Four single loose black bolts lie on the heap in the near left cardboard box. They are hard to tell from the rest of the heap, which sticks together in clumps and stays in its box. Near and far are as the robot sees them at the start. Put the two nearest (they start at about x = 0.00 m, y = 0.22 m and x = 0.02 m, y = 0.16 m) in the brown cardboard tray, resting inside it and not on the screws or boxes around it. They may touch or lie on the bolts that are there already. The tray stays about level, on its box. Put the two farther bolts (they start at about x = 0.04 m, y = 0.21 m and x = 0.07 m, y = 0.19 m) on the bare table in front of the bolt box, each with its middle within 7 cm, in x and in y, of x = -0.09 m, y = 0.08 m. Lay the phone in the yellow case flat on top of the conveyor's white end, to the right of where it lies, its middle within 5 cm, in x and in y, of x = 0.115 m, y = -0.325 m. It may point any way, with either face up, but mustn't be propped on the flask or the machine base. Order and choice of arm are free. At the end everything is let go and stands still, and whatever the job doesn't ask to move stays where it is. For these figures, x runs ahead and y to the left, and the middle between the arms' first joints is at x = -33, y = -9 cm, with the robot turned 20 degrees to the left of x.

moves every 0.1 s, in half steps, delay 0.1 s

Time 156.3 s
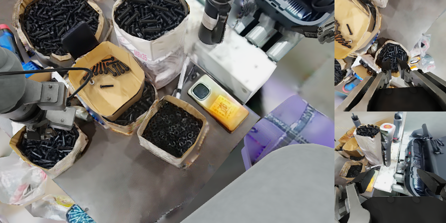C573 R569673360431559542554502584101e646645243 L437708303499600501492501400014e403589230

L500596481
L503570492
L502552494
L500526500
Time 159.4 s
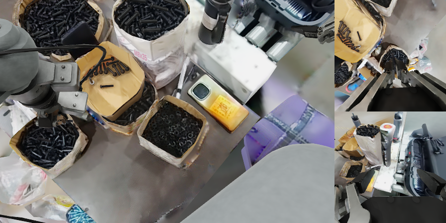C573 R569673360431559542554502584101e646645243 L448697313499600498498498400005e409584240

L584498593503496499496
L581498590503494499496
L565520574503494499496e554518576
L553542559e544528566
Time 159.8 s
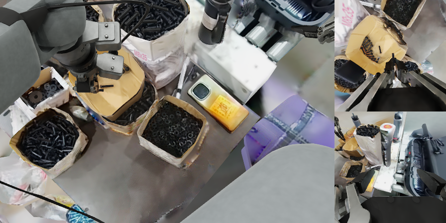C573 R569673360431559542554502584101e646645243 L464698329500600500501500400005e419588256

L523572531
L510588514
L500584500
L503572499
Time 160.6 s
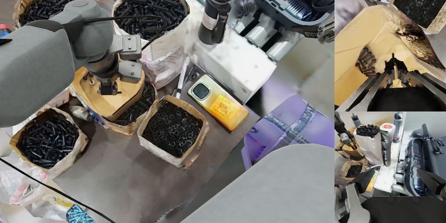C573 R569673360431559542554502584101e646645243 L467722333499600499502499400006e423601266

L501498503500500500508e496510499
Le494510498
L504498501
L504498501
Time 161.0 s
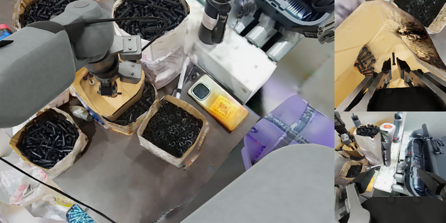C573 R569673360431559542554502584101e646645243 L467722333499600499502499400014e422602266

hold
hold
hold
L499468502
L499436502
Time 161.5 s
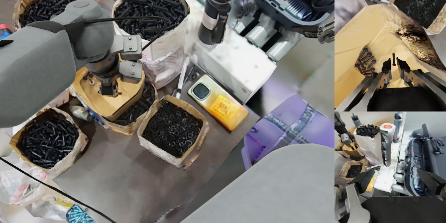C573 R569673360431559542554502584101e646645243 L467720333499600498502498400014e422600265

L497402503
L494388498
L469408485502506501500
L449436471502512501500
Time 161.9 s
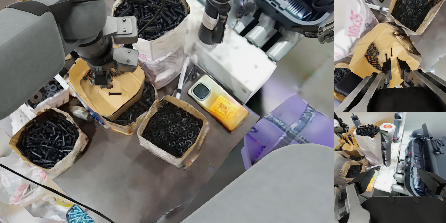C573 R569673360431559542554502584101e646645243 L465701332500600499500499400014e420591259

L415470445500516500500
L397490432499520502500
L387502422497520501500
L393502424498520499500
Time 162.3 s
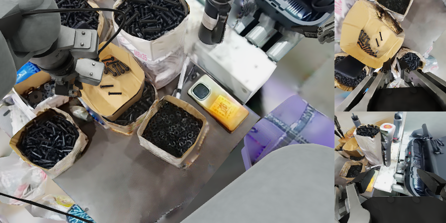C573 R569673360431559542554502584101e646645243 L446697321500600500486500401014e411586244

L396514428500520500500
L400526429499522502500
L430562446497514501500
L453590464
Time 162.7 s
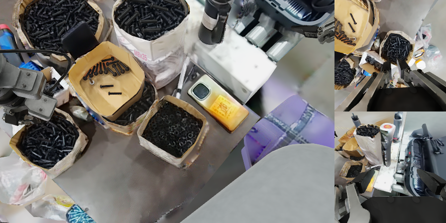C573 R569673360431559542554502584101e646645243 L426702309498600501473500404014e404588232

L481604476
L492600487
L500576494
L500554494
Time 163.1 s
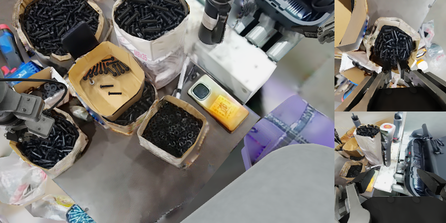C573 R569673360431559542554502584101e646645243 L424721306499600499473499404014e402595233

L499526497
L501510498
hold
hold
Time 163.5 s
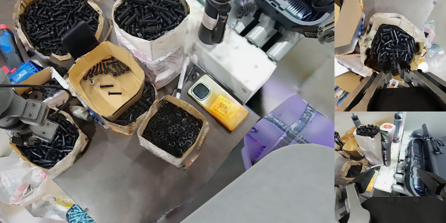C573 R569673360431559542554502584101e646645243 L424724306499600499473499404014e402598235

L496518499500498500500
L494534500500494500500
L495536496
L499528497
L499514497500500500486
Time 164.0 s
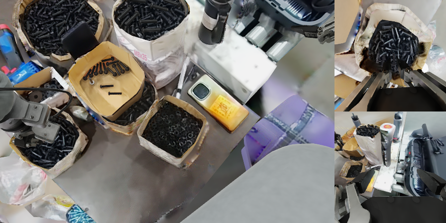C573 R569673360431559542554502584101e646645243 L423730306499600499475499403014e401601236

L499506497500500500486
L501502498500500500493
hold
hold
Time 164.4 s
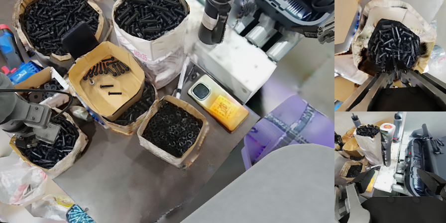C573 R569673360431559542554502584101e646645243 L423730306499600500475499403005e401600235

hold
L501472498
L501442498
L506420502
L515416501
L543438485
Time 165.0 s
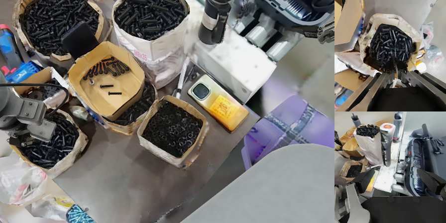C573 R569673360431559542554502584101e646645243 L424718304499600498476498403005e401595232

L569458471
L601480453
L614490447
L620498441
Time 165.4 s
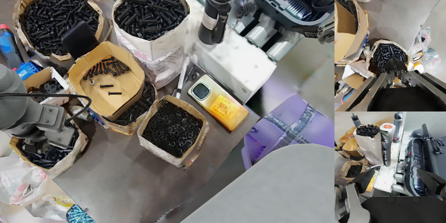C573 R569673360431559542554502584101e646645243 L441713297499600499477499403005e402591230

L620502441501506498496
L603528449
L588556455
L556582469
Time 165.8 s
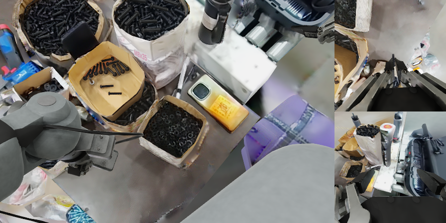C573 R569673360431559542554502584101e646645243 L460719287499600501476500403005e404593236

L530594481e514546558
L508588490e514538550
L498574495
L496554499
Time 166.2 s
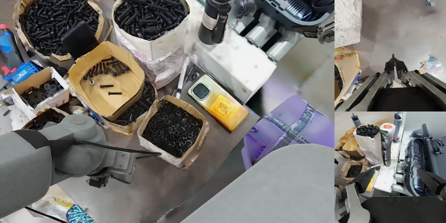C573 R569673360431559542554502584101e646645243 L464736285499600500474500403005e405601244

L499538497
L499518502500500500514
L499506502500500500511e510492514
L501500504500500500508e511488512
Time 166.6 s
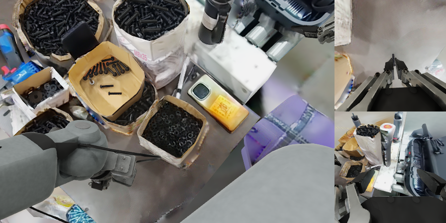C573 R569673360431559542554502584101e646645243 L464741285500600500475500403014e406605247

L497498503
L497500503
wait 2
L499470502
L500440500
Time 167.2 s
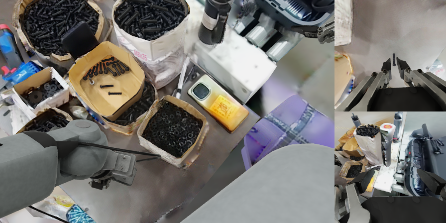C573 R569673360431559542554502584101e646645243 L464739284499600499475499403014e407601246

L500404506
L497386509e508410458
L473398529502506501500e510416459
L449418542504512501500
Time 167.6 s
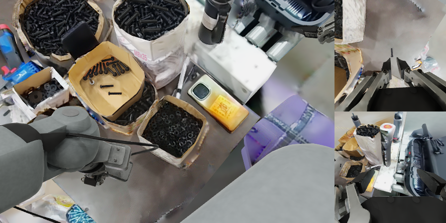C573 R569673360431559542554502584101e646645243 L462720286500600498473498404014e407590240

L421452561504514501500
L404476574502516501500
L393494577501516503500
L392498579501516503500
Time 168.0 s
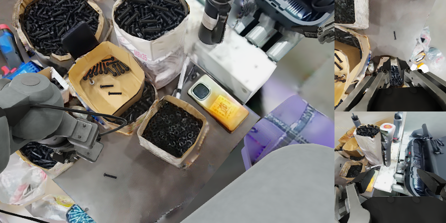C573 R569673360431559542554502584101e646645243 L445713299500600499460499408014e407584237

L401506571500516500500
L407510567502514501500
L431534546501508503500
L456554529499504502500
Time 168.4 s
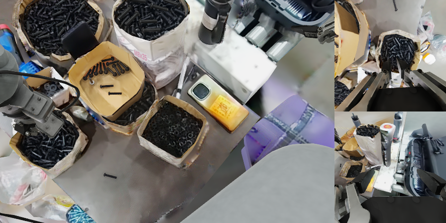C573 R569673360431559542554502584101e646645243 L428715311499600500450500413014e407588240

L483554511
L492544504
L500522500
L501510498
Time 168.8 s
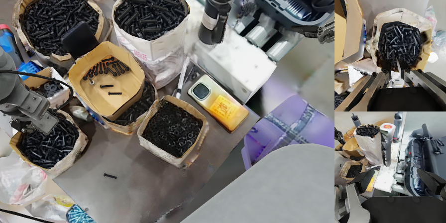C573 R569673360431559542554502584101e646645243 L426724312499600499449499414014e407593243

hold
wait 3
L500518500
L499534502
L499536497
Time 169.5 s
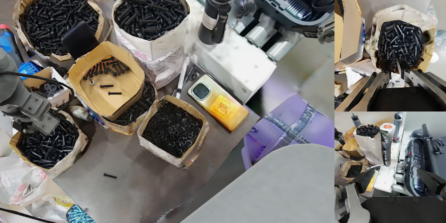C573 R569673360431559542554502584101e646645243 L426727313499600500449499414014e407595244

L499528497
L498514499500500500486
L500504500500500500486
L501502498500500500492
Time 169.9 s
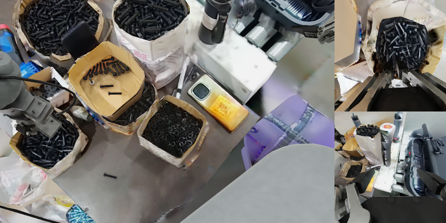C573 R569673360431559542554502584101e646645243 L425730313499600500449499414005e407597246

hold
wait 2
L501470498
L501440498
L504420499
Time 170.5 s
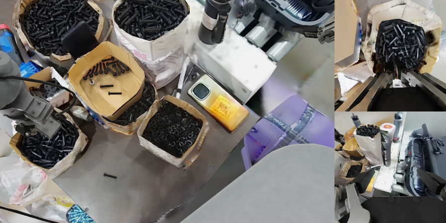C573 R569673360431559542554502584101e646645243 L425726312499600499449498414005e407594244

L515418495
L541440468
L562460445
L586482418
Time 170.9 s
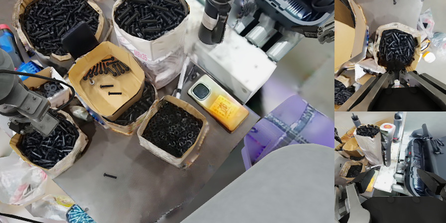C573 R569673360431559542554502584101e646645243 L431714306498600500450499413000e407587238

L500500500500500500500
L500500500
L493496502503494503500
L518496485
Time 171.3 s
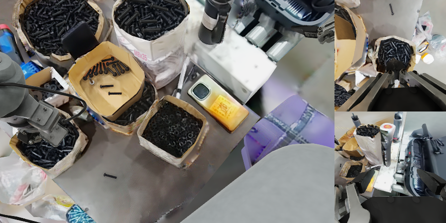C573 R569673360431559542554502584101e646645243 L435714303498600500451499413000e407585236

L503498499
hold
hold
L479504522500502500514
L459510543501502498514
